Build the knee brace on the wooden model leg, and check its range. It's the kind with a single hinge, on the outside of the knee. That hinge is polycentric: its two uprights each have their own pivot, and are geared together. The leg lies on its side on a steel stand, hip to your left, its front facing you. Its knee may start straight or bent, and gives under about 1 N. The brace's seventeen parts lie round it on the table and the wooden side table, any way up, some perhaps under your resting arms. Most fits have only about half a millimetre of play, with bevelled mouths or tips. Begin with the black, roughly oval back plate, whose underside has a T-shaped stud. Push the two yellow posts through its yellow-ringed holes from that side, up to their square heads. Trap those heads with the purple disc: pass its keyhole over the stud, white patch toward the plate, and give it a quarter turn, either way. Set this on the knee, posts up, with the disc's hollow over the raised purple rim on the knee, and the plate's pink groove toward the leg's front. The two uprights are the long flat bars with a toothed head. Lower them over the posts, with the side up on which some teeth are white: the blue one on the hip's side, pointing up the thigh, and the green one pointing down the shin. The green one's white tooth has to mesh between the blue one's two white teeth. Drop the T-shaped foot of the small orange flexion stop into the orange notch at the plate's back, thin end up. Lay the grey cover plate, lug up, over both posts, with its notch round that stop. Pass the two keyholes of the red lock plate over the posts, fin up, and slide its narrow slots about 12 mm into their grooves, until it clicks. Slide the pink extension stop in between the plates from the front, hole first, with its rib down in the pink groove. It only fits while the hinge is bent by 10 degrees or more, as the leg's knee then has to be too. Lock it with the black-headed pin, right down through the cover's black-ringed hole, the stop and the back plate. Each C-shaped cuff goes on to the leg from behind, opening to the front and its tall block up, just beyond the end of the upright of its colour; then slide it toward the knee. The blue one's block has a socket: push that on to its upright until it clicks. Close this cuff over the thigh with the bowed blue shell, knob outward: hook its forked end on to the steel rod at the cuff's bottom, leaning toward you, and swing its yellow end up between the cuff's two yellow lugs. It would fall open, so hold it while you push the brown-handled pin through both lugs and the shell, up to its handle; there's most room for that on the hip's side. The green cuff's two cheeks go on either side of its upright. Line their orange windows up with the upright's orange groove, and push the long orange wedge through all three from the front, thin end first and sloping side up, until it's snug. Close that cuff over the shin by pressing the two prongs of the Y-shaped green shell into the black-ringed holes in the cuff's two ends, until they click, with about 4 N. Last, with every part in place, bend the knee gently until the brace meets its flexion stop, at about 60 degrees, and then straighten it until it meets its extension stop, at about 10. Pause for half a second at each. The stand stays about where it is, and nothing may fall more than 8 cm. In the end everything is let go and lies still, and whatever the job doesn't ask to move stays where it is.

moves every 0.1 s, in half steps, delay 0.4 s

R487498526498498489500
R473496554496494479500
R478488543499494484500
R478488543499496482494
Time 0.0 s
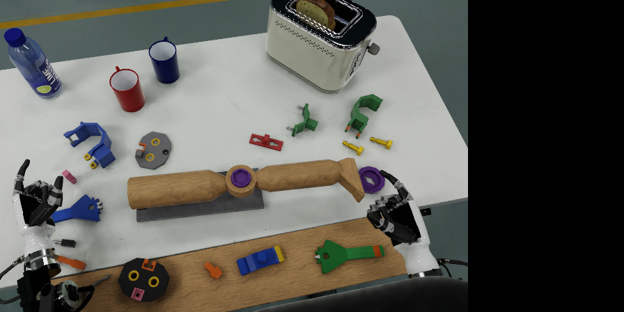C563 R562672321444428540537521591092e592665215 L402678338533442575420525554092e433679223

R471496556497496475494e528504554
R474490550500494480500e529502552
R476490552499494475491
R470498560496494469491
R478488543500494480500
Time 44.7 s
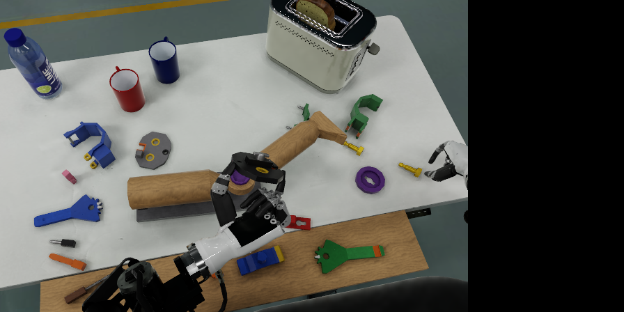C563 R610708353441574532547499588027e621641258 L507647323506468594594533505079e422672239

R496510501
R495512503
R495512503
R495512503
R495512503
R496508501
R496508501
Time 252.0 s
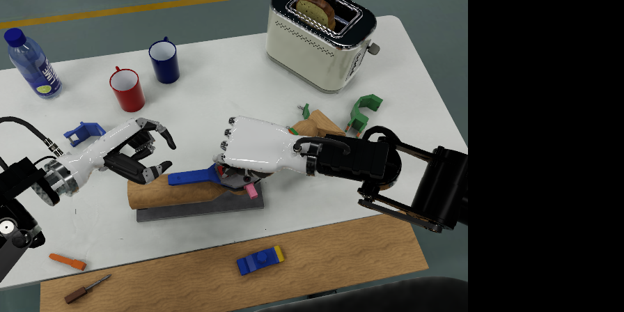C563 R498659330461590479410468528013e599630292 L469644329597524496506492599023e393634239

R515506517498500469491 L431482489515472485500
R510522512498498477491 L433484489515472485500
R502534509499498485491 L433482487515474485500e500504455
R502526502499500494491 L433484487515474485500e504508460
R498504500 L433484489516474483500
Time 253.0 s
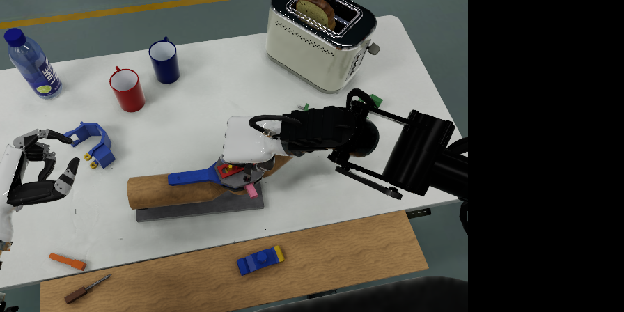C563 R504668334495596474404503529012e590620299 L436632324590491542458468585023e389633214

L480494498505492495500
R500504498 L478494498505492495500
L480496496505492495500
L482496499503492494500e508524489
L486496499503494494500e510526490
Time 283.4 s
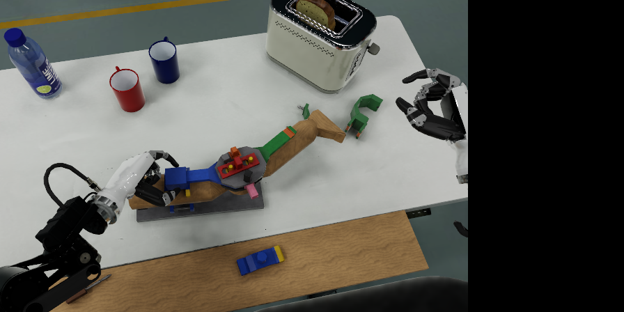C563 R561624345414455523539468586025e626636247 L469683337585550513487495599046e397633250

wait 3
L477476494
L454452487500498500500
L439460480501494504500
L438480472499494506500
L442492471497494507500
L441496468497492507500
L440500464497492507500
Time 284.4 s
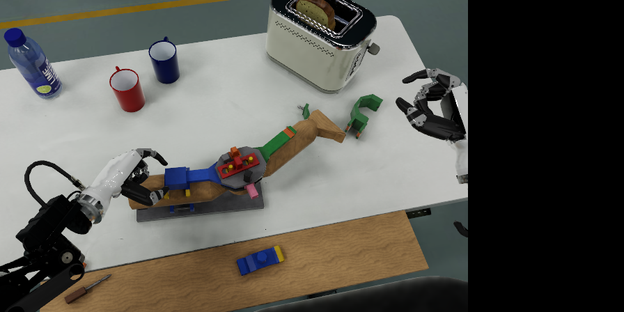C563 R561624345414455523539468586025e626636247 L461677334585551515486495599046e393629244

L442502465496494509500
L444504463496494509496
L442504461496492509500
L442506461496490511500
L445506459496492511500
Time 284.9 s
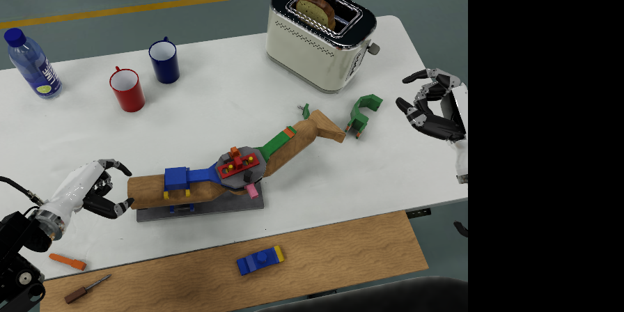C563 R561624345414455523539468586025e626636247 L445675326580557518480497598046e389620232

L445510457496492511500
L447512459496490511500
L449514456496490511491
L450518450495490513491
L454520453495490513500
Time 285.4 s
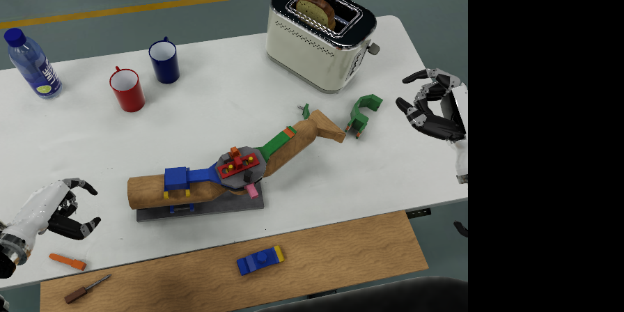C563 R561624345414455523539468586025e626636247 L430677316572565522473498596046e388613221

L458526451493488515494
L461532448493488515494
L465530449493488513500
L471538448493486515500
L479544447495486517500
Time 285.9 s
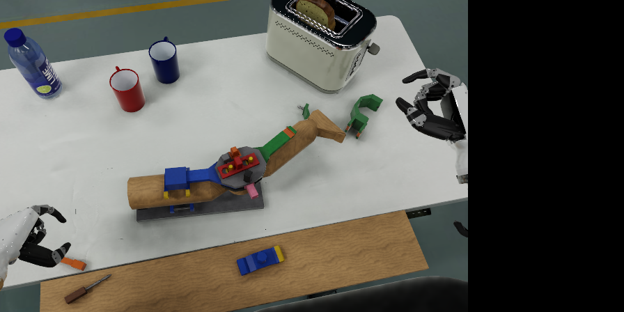C563 R561624345414455523539468586025e626636247 L419680306563573526465497594037e389607213

L485546448493488515500
L499552451491488513500
L509552455494488511500
L516548460494490509500
L511536472495494505500
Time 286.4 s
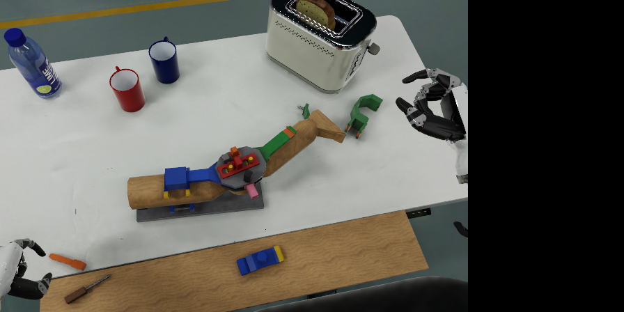C563 R561624345414455523539468586025e626636247 L409690292545584529453494588033e389606210

L513532484496496501500
L508530491498500498500e498530491
L507518495e499524484
L503516484
L501506492
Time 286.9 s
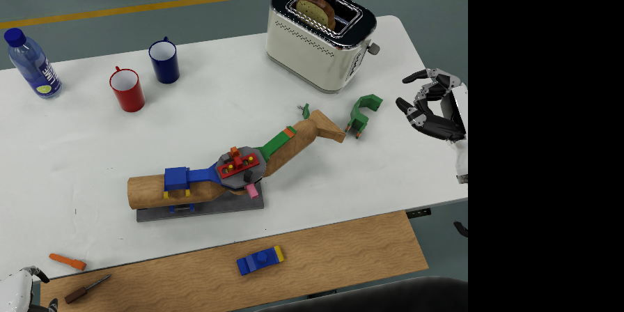C563 R561624345414455523539468586025e626636247 L410701284537588529447494585033e388612214

hold
hold
hold
L506500501
L512500502
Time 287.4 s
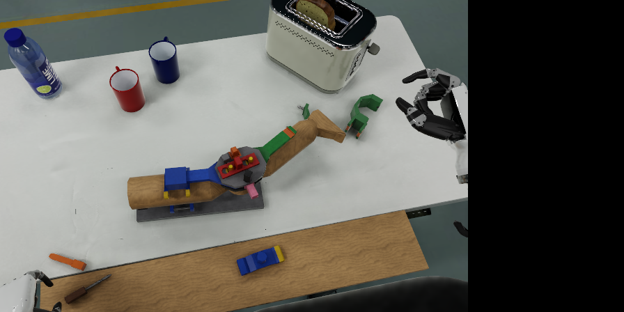C563 R561625345414455523539468586025e626636247 L410703284537588529447494585033e388615212

L510510500500500502500
L505518495500502500500
L501514494
L500504498e502512480
Le502510480
L500506490
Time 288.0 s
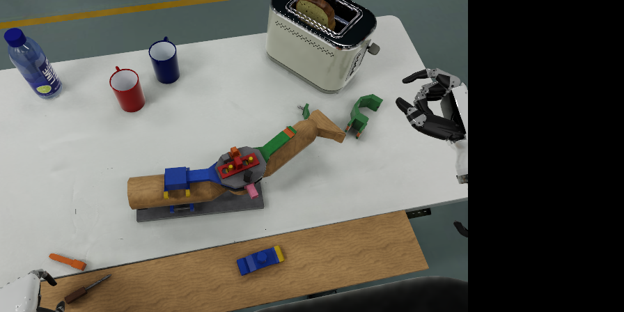C563 R561625345414455523539468586025e626636247 L412704284538588528449495586033e388616212

hold
hold
hold
hold
hold
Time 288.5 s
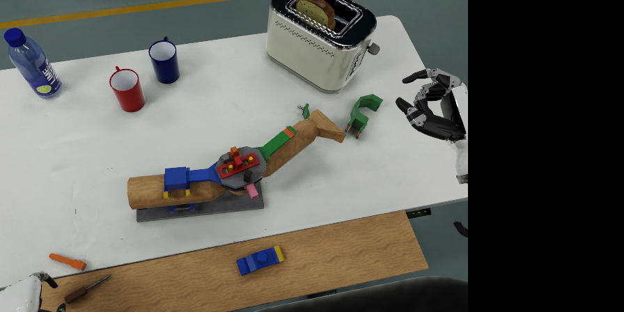C563 R561625345414455523539468586025e626636247 L412705283538588528449495586033e388619210

L502498500
L506498501
L502504498499496504500
L501512496499494506500e522560427
L500518492497492507500e560620367
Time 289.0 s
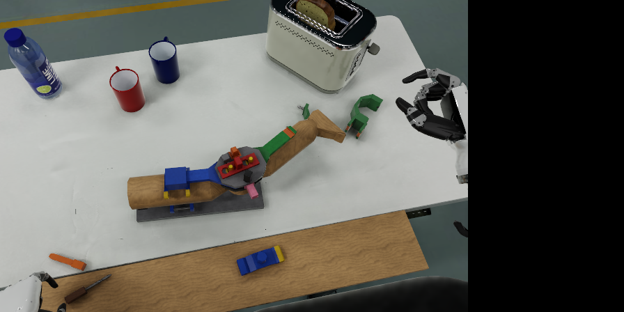C563 R561625345414455523539468586025e626636247 L412705284538588528449495586033e389621208

L483522481494486509500e576620366
L465522471494480509500e578596391
L472518474495484505500e555554437
L494508491498494500500
hold
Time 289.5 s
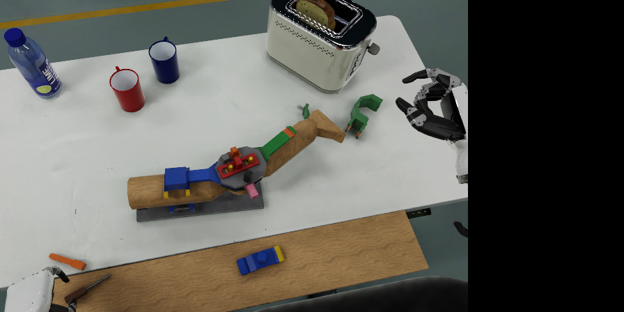C563 R561625345414455523539468586025e626636247 L416706286536589528451493587033e393631199

hold
hold
L500508500
L500514500
L502514502e527532485
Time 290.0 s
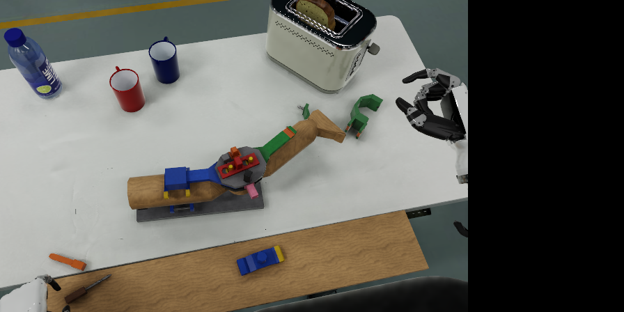C563 R561625345414455523539468586025e626636247 L412708283533590529445494583033e402642187

L501512504e536538480
L500514500
L500512500
L502512502e529528489
L503512505e537534487
L502514500
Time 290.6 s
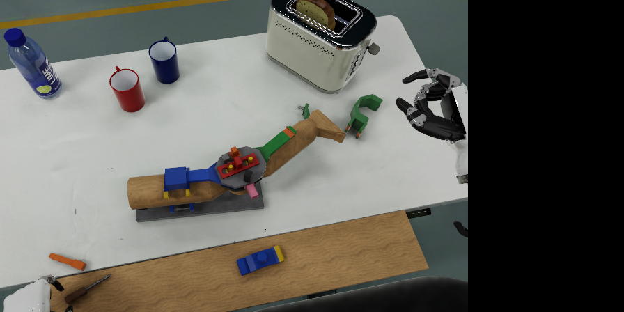C563 R561625345414455523539468586025e626636247 L413711283533590529445494583033e407648185

L502514500
L502512502
L499506504e532524492
L499504504e537526489
L498508498
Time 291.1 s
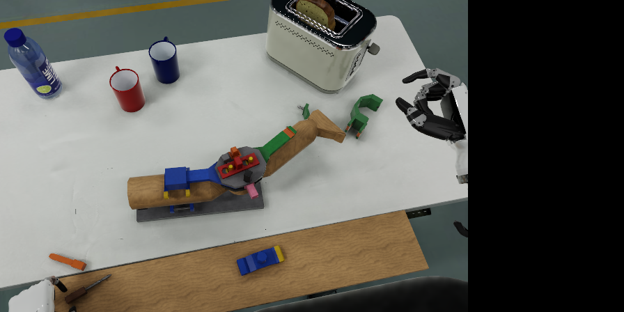C563 R561625345414455523539468586025e626636247 L413715283533590528445494583033e412653183

L498508498
L500504500500500502468
L500502500500500502468e511508498
L500500500500500500491e509506498
L500500500500498500491
